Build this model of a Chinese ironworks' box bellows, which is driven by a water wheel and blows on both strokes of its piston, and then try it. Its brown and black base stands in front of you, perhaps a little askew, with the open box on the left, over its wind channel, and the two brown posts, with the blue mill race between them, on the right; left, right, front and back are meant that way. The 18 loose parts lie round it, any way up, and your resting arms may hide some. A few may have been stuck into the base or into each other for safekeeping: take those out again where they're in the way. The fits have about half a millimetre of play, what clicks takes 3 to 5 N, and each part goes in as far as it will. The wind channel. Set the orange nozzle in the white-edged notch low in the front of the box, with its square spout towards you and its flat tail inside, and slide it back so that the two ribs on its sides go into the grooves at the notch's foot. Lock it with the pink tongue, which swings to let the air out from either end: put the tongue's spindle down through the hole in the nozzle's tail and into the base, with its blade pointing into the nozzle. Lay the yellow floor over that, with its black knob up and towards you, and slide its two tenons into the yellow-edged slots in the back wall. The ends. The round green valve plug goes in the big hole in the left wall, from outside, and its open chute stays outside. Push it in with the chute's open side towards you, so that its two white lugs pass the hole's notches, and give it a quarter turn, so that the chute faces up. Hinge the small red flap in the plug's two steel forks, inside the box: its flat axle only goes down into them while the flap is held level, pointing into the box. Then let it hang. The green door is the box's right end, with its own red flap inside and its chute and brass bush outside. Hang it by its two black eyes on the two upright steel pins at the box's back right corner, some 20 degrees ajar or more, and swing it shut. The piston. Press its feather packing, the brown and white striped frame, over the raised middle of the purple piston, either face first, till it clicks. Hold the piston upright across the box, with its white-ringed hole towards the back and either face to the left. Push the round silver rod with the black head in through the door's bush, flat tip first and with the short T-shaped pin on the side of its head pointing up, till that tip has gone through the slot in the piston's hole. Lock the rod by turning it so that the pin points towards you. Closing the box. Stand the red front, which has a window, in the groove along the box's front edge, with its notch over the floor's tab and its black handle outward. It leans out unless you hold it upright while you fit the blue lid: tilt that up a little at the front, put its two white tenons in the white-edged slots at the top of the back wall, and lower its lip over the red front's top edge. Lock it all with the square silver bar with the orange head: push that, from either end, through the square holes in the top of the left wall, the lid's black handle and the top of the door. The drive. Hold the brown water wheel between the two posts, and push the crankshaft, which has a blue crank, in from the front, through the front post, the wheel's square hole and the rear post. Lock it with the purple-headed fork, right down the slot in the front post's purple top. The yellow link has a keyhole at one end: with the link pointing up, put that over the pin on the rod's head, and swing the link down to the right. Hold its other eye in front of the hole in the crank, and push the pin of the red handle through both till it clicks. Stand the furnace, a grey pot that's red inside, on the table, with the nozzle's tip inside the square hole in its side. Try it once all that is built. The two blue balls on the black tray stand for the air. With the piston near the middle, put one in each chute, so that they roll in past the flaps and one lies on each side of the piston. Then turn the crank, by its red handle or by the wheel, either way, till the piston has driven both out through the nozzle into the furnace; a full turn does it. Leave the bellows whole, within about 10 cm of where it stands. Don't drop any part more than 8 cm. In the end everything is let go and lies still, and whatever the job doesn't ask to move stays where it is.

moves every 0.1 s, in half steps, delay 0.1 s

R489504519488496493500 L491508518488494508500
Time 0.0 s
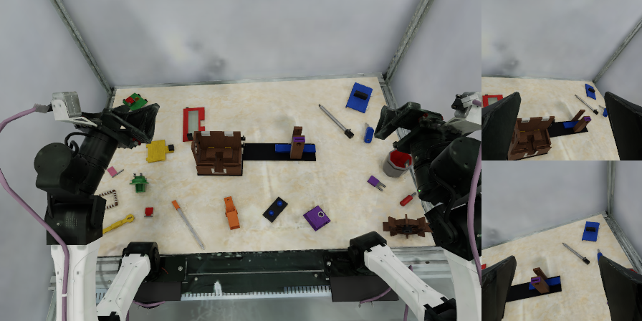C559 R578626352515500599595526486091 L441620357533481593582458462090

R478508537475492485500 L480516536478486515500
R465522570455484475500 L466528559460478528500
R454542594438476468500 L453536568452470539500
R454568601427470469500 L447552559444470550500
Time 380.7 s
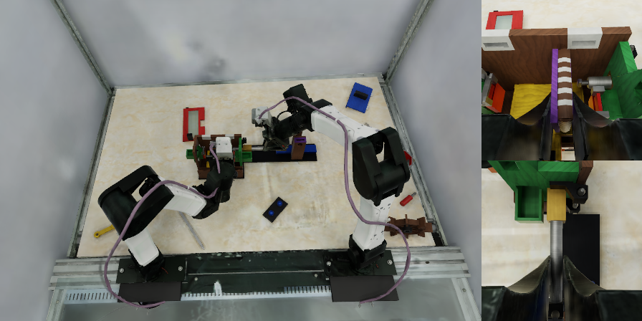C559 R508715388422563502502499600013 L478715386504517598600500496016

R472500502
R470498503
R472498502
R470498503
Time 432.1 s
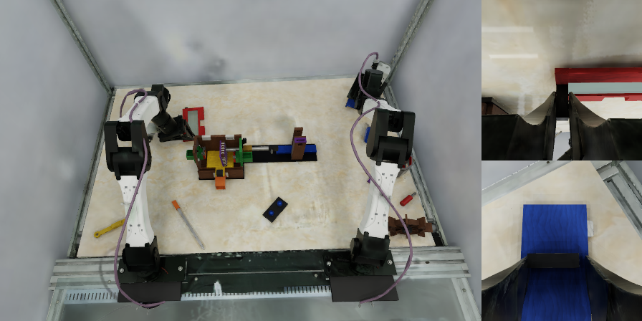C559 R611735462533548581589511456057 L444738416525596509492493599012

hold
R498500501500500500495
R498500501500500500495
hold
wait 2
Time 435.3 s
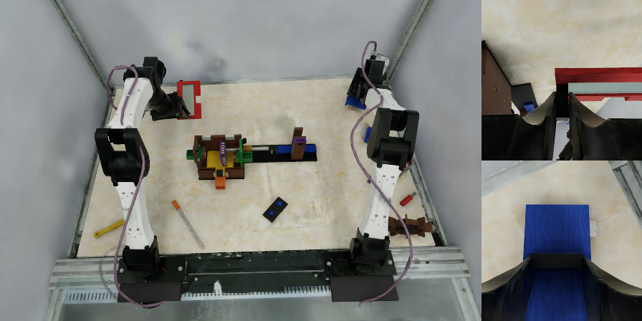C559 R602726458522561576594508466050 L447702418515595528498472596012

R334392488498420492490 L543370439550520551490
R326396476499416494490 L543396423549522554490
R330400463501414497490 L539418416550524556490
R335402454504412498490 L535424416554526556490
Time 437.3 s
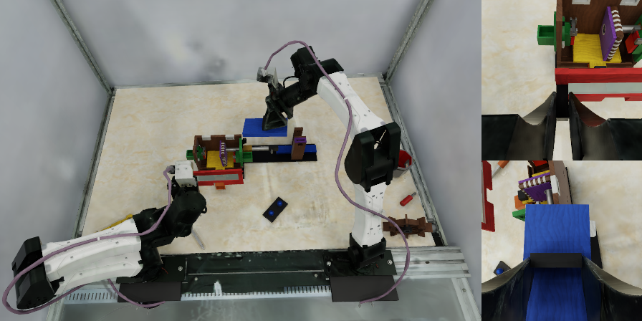C559 R507688392417555494510527596050 L455703356502528596600498498012

R480452486511486519490 L505512551504502505490
R484456494513490518490 L509504560
R484458499512492516490 L513500563506502499490
R484458499512492516490 L516498561507504496490
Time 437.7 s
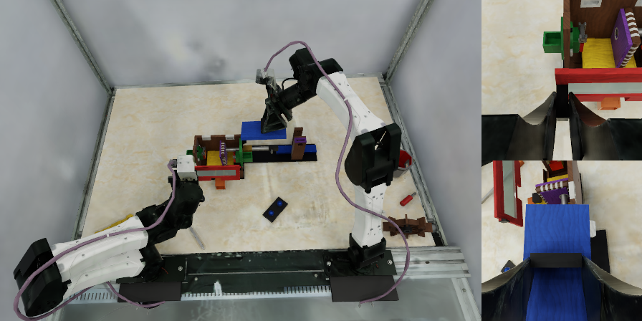C559 R507687390416553491507527596050 L453706363500529596600503499012

R485460501512492514490 L519492548509504496490
R488468499511494513490 L517488539510504493490
R491480500508496507490 L516486528510502493490
R496496500 L512486521510500493490
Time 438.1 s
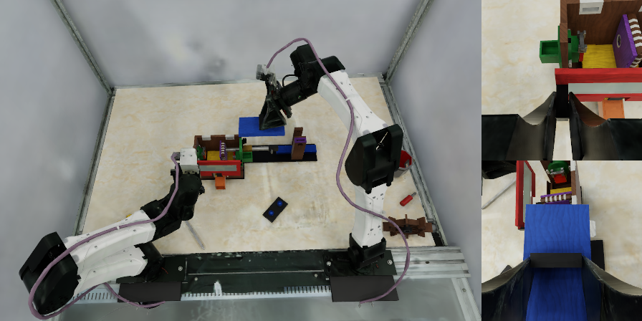C559 R505681390412547491502522598050 L455707367503530595600504496012

R496506502 L510486520510498493490
R497512504 L507486519508496494490
R500514504 L506490517506496495490
R502514504 L504490513506496495490
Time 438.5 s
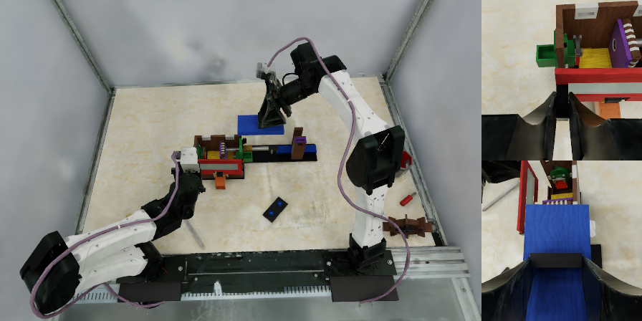C559 R504680390412547491501521598050 L455707368503529596600503496012

R502514504 L505486511508498494490
R501514502 L504482509508498494490
R501514502 L501488506505498496490
R501514502 L497496504
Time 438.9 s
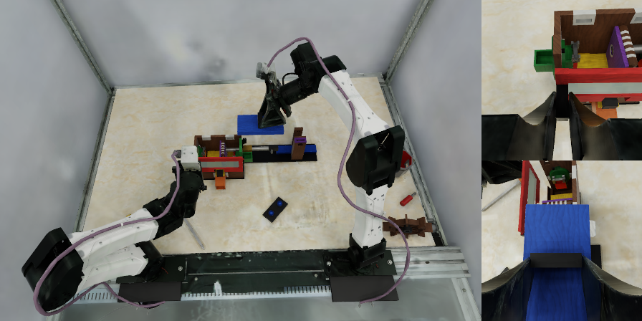C559 R504680390412547491501521598050 L456705369503526597600500496012

R503512501
R501510502
R501508502
R501508502
R502508504
R502506504
R502506504
R501506502
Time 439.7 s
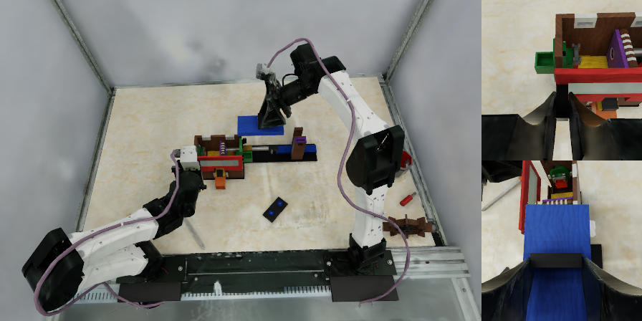C559 R504681390412547491501521598050 L456705369503526597600500497012

R501504502
hold
hold
hold
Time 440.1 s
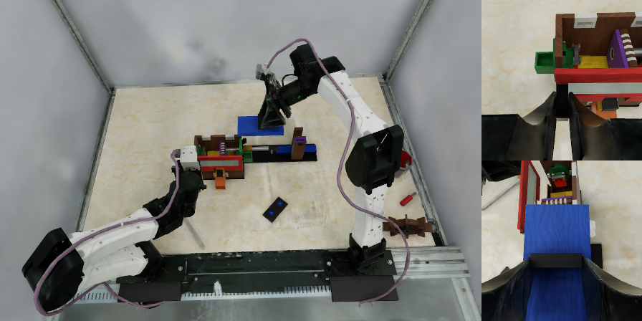C559 R504682390412547491502522598050 L456705369503526597600500497012

hold
hold
hold
hold
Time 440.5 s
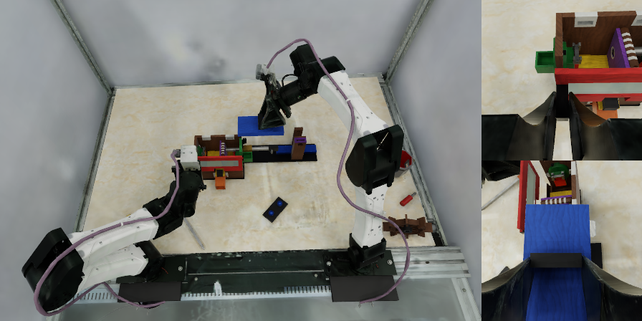C559 R505682390413548491502521598050 L456705369503526596600501497012

L501506506
L502510513
L501510511
L504506513504502494490
L507502514505504493490
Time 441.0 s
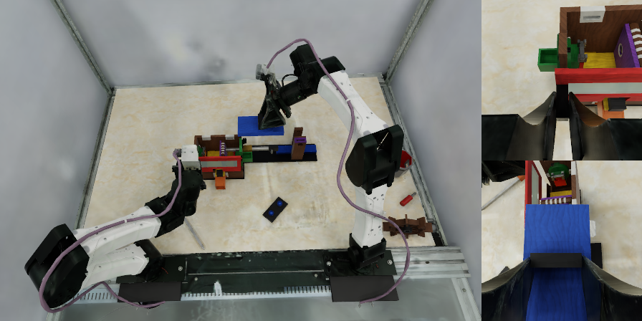C559 R505682390413548491502521598050 L455707370500528596600503499012

L508504516505504493490
L508510512504504494490
L504512509
L497512508
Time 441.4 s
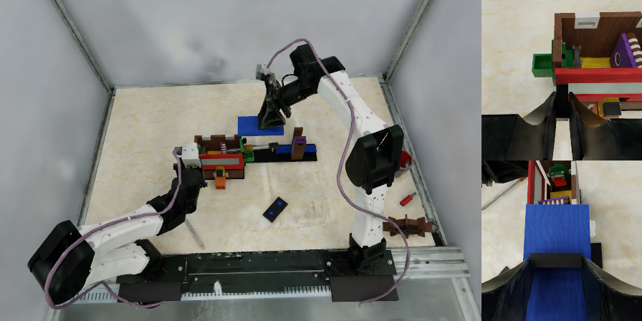C559 R505682390413548491502521598050 L457708372503527596600500497012

L493512508
L490510507
L489512505
L494510501
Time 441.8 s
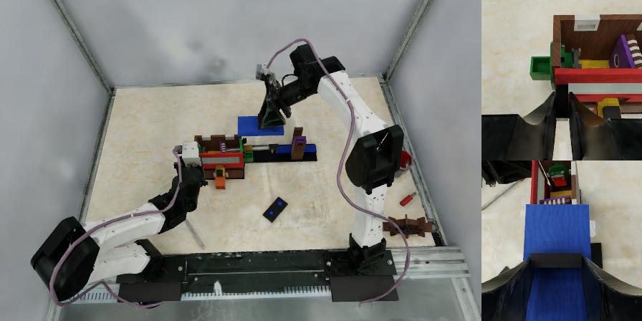C559 R505682390413548491502521598050 L456708374502527596600499498012

L496510497
L496510497
L496510497
L496510497
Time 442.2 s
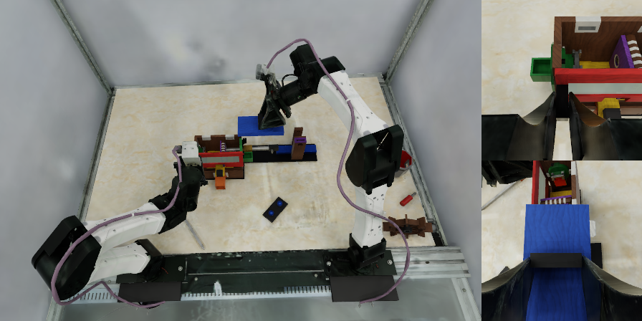C559 R505682390413548491502522598050 L456708374502526597600499498012

L496508497
L497504499
hold
hold
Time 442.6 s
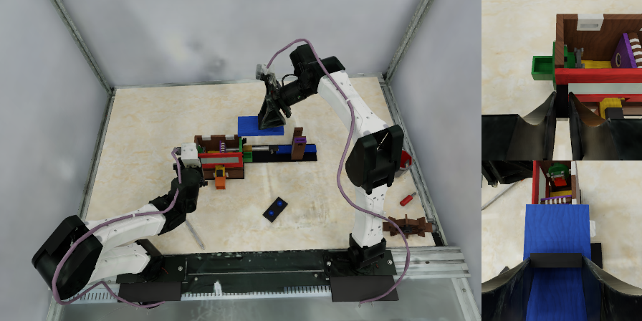C559 R505682390413548491502522598050 L456709374502525597600498498012

hold
L501504497
L501504497
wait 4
L502500499
L503500501499500503490
hold
L503502501
L503506501
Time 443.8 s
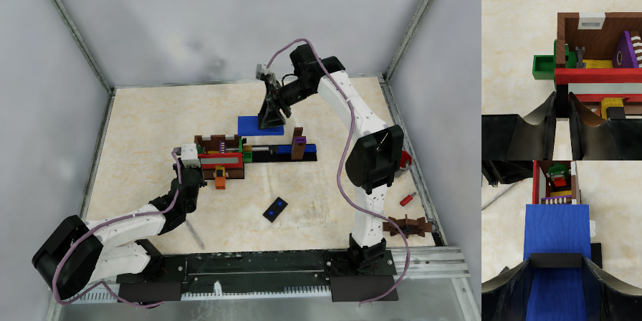C559 R505682391413548491502521598050 L455709374502526597600499498012

L503510501
L501510502
L501506502
L500504500
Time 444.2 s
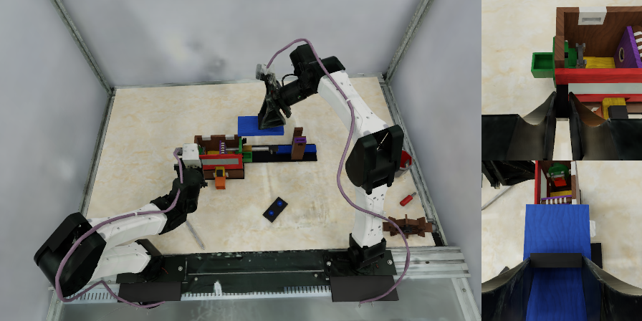C559 R505682390413548491502521598050 L455711374502527596600500498012

L500504500
hold
L501502502
hold
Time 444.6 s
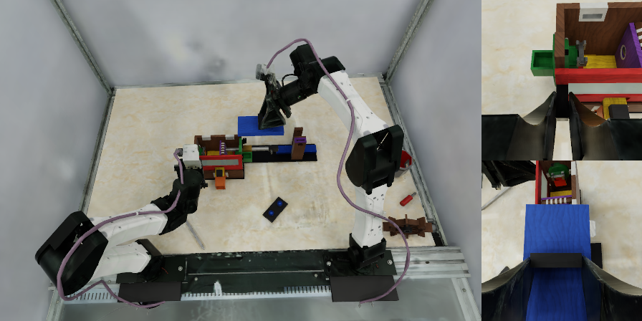C559 R505682390413548491502521598050 L455712374502527596600500498012

hold
hold
L500496500
L500496500
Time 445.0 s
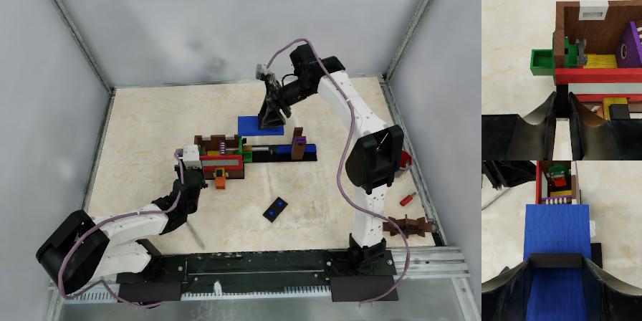C559 R505682390413548491502521598050 L455712374502527596600500498012

hold
hold
hold
hold
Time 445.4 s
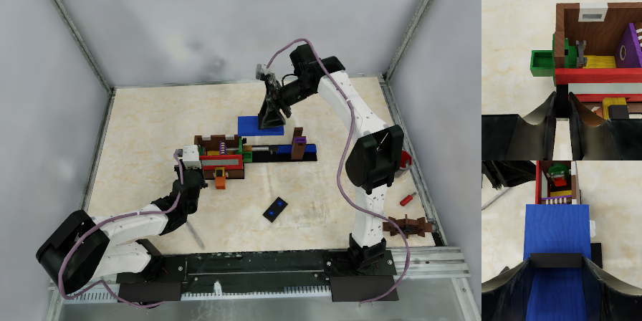C559 R505682390413548491502521598050 L456712374502526597600500498012

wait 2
L498504501
L498508501
L498512501
L500516500
L500512500
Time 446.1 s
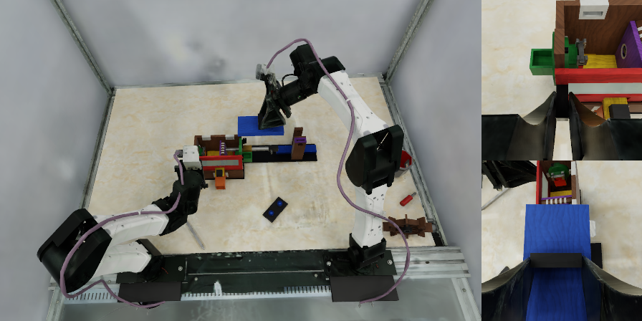C559 R505682390413548491502521598050 L456713374502526597600500498012

L500510500
L498506501
L498506501
L498506501
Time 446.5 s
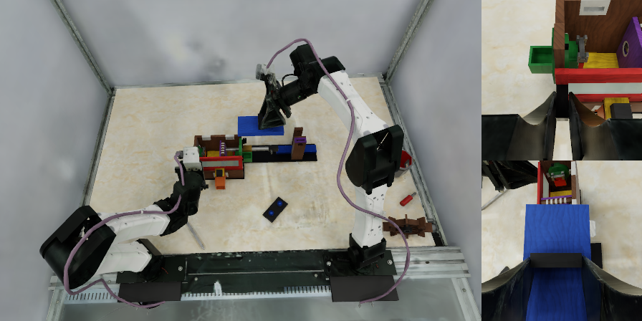C559 R505682390413548491502521598050 L455714374502526597600500498012

L498506501
L498506501
L498506501
L500506500
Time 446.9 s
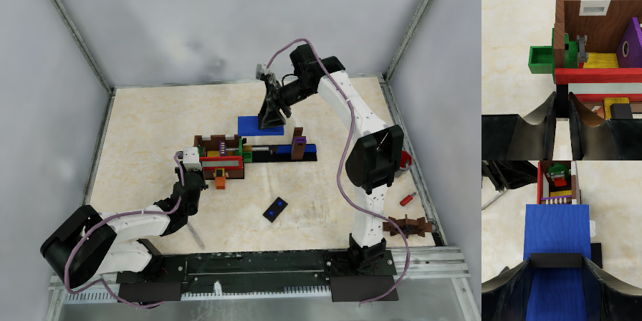C559 R505682390413548491502521598050 L456714374502525597600500498012

L500506500
L499506498
L499506498
L499506498
L497506499
L497506499
L497506499
L499506498
L499506498
L499506498
L497506499
L497506499
R474508493 L498506501
R446516484498500496490 L500504500496500500490
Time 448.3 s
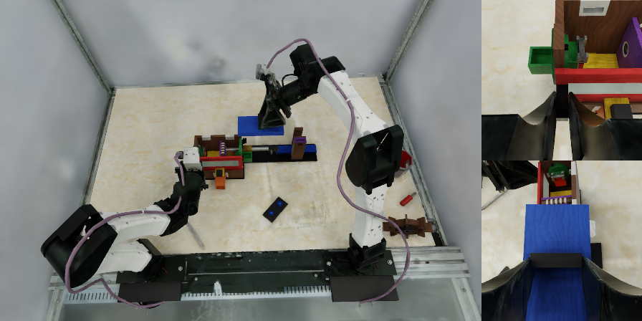C559 R504682390413548491502522598050 L456714374502525597600500498012

R444518485 L500504500
R435522485 L502504499
R437524493505506496490 L503504501
R438526497506506495490 L503504501
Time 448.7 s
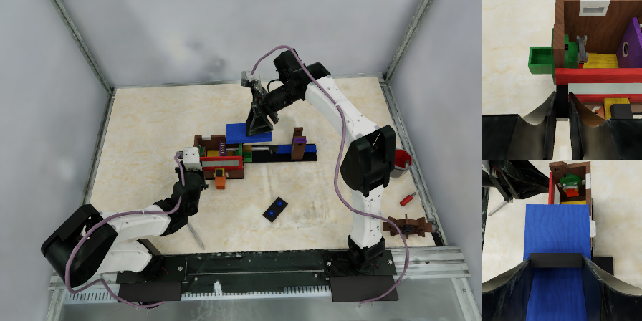C559 R494685385414549487500525597050 L456714374502525597600500498012

R428522495508506494490 L503504501
R428518495509506496490 L503504501
R435524499506508495490 L503504501
R454528507505508496490 L503504501
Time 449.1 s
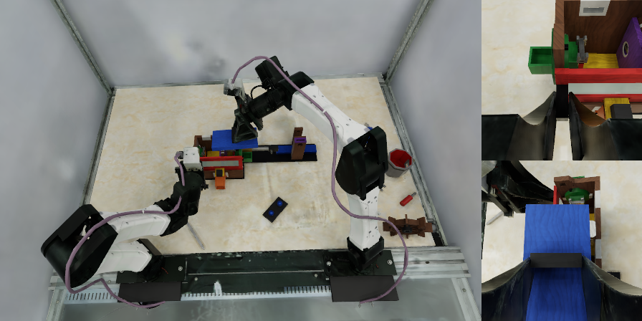C559 R482687381415551487499523597050 L456714374502525597600500498012

R463530511504510494490 L503504501
R470530512502508495490 L503504501
R470526512505508496490 L503504501
R471522510505506497490 L503504501
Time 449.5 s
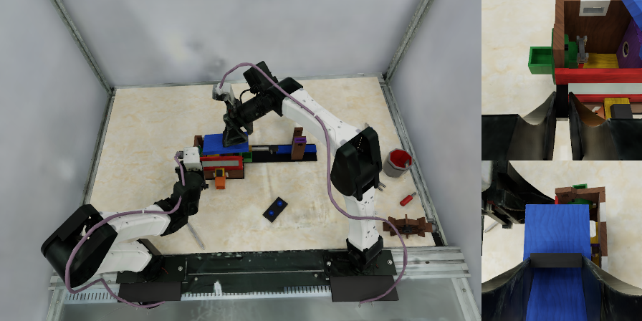C559 R477690380416553488501524597050 L456714374502525597600500498012

R475516512506506499490 L503504501
R479514512507506501490 L503504501
R481516516507504501490 L503504501
R480520514506504499490 L503504501
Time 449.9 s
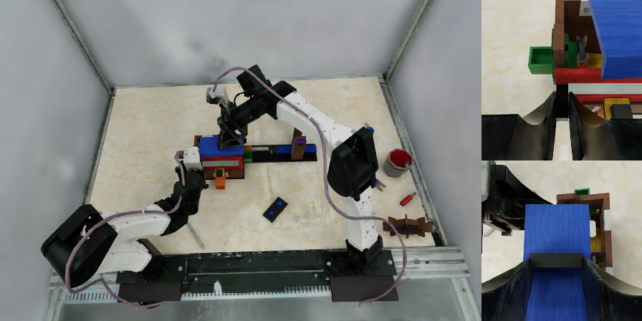C559 R474691379416554489502524597050 L456714374502525597600500498012

R486520513504504500490 L503504501
R486516513504504500490 L502504499
R489510514507504501490 L502504499
R492510515507504501490 L503504501
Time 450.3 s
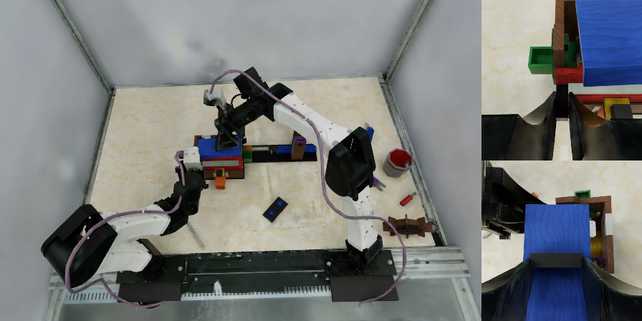C559 R472692379417554488502524597050 L456714374502525597600500498012

R494510514507504501490 L503504501
R494510514505504502490 L503504501
R495510513504504500490 L502504499
R497512512 L502504499
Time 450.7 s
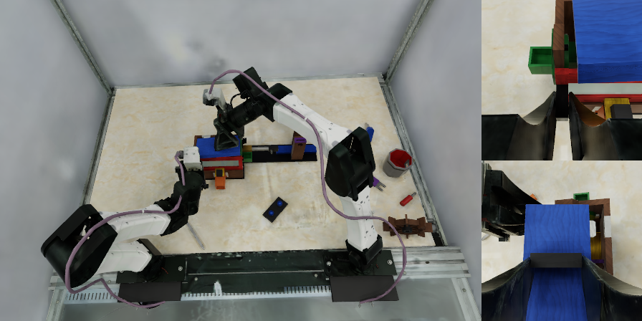C559 R472692380416554489502523597050 L456714374502525597600500498012

R498512510 L502504499
R499510507 L502504499
R498506505 L502504499
L502504499
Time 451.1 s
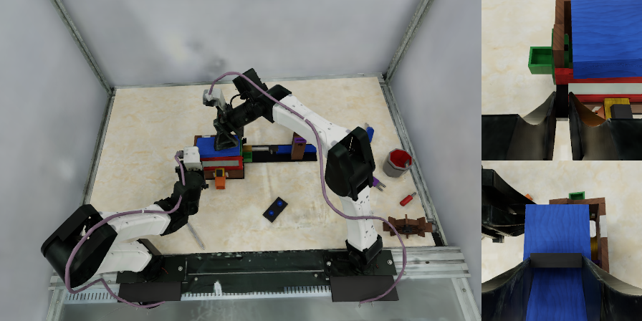C559 R471694381416554491504522597050 L456714374501526597600500498012

L502504499
L502504499
L502504499
L502504499
R501506497 L502504499
R500514496501498502490 L502504499
R496516495 L502504499
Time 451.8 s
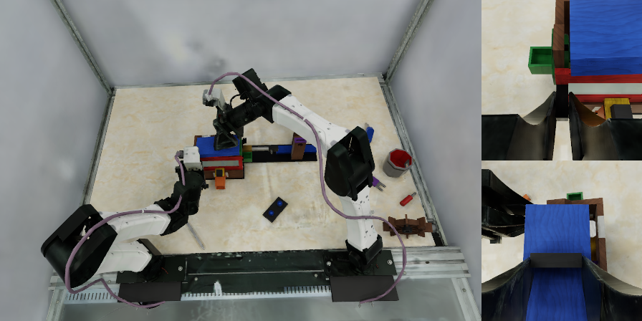C559 R471695381416554491504522598050 L456714374501526597600500498012

R491508495 L502504499
R488496499504498507490 L502504499
R491494500503498510490 L502504499
R496498502501498511490 L502504499
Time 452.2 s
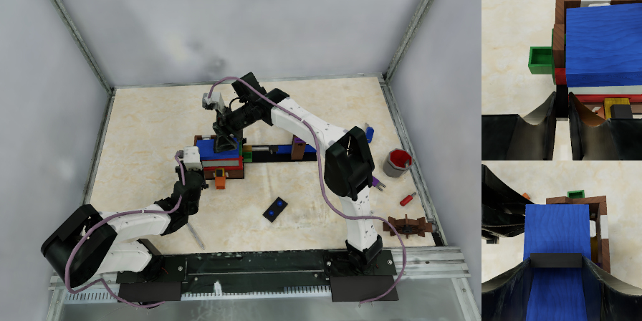C559 R470697381416554491503522598050 L456714374501526597600500499012

R499494498502498513490
R500488500503498514490
R499482498503496516490
R502476499503496514490
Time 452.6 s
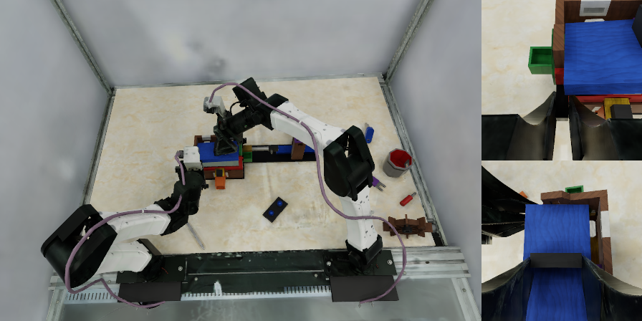C559 R471701381415552491503523597050 L456714374501526597600500499012

R502480499503498512490
R502484499503498510490
R504486498502498508490
R504488498501498506490
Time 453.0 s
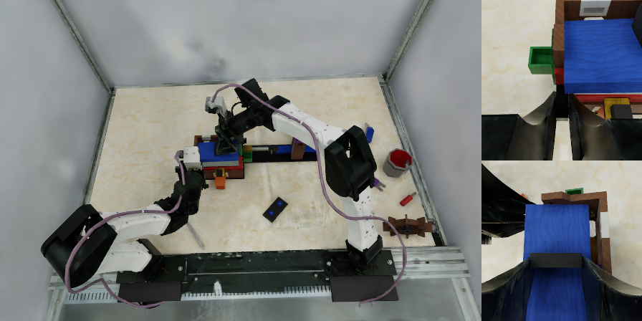C559 R471701381414550491502522598050 L456714374501526597600500499012

R504488498501498506490 L502504499
R504488498501500506490
R504490498 L502504499
R504490498
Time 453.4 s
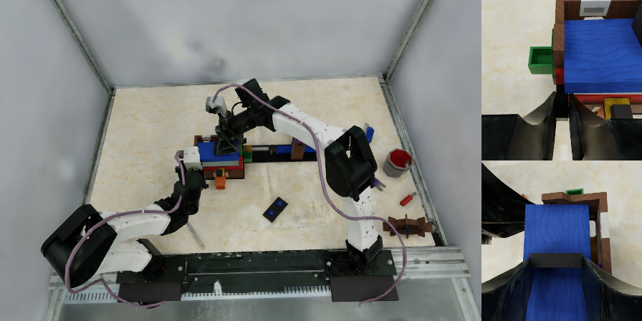C559 R471701381414550491502522598050 L456714374501526597600500499012

R504490498
R502490499
R501490497
R501490497
